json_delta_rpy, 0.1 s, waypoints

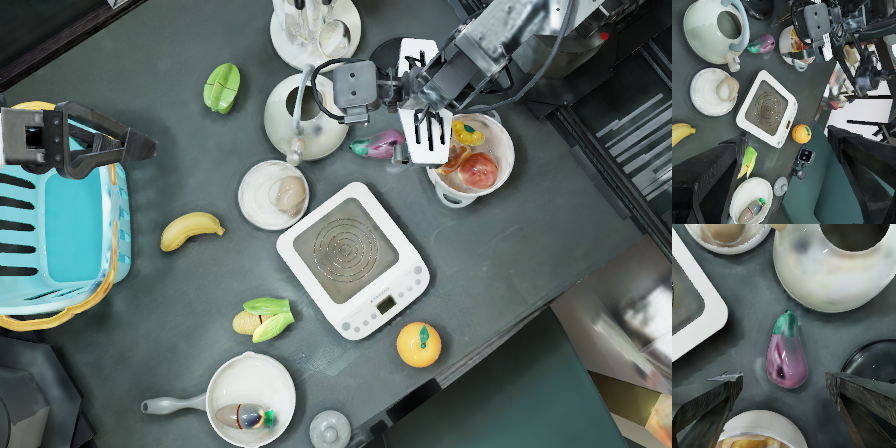R 1 -185 72, 12 24 -96, 84 -54 -3, 62. L 79 79 301, -25 -70 -67, -58 -44 69, 62. Camera -125 3 703, 11 -8 -99, -58 -82 0

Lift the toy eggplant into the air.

{"right": {"position": {"x": 3.3, "y": -3.8, "z": -19.6}, "rotation": {"roll": -0.7, "pitch": -0.2, "yaw": -0.2}}, "left": {"position": {"x": -0.4, "y": 0.2, "z": -0.1}, "rotation": {"roll": -0.2, "pitch": -0.1, "yaw": 0.0}}}
